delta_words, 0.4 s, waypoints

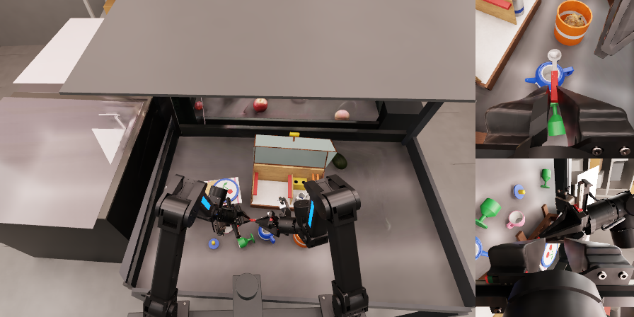R 61 973 384, -85 46 26, -44 -89 11, 28. L 16 1020 417, 70 70 10, 25 -11 -96, 7. Camera 1219, -2 82 57, 100 2 0

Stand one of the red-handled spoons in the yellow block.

R left 17 up 12 away 8 tipnear 3 cw 13 tipleft 9 close 1 L left 36 up 18 near 7 tipnear 1 ccw 7 tipright 19 close 7
